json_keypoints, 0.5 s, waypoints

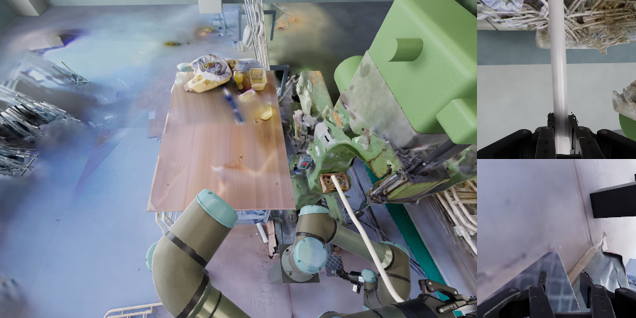R 7 -673 -577, 26 65 -71, 27 66 71, 40. L -152 -497 584, 18 -98 0, 98 18 3, 18. Camera -132 -12 1122, 54 0 -84, -1 -100 -1
{"right": {"points": [-24.4, -751.5, -492.3, -0.8, -692.7, -598.6, 15.4, -653.3, -556.2]}, "left": {"points": [-174.2, -379.2, 583.9, -133.9, -493.8, 584.4, -170.9, -500.6, 583.2]}}

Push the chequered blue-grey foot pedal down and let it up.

{"right": {"points": [-24.4, -751.3, -492.2, -0.7, -692.7, -598.5, 15.4, -653.3, -556.2]}, "left": {"points": [-261.6, -406.4, 546.1, -250.8, -526.3, 546.6, -270.8, -526.4, 545.5]}}
